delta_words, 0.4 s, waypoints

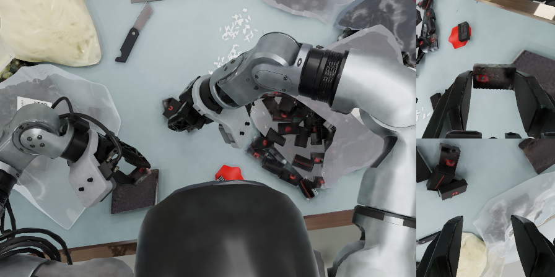R -48 592 138, -53 84 -8, -48 -38 -79, 43. L -117 599 42, 65 70 -31, -71 40 -59, 37. Camera 698, 0 99 16, 100 0 0

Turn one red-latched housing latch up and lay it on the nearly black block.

R left 13 down 16 away 11 tipaway 13 cw 1 tipright 21 open 6 L left 26 down 21 near 28 tipaway 10 cw 12 tipleft 20 close 12
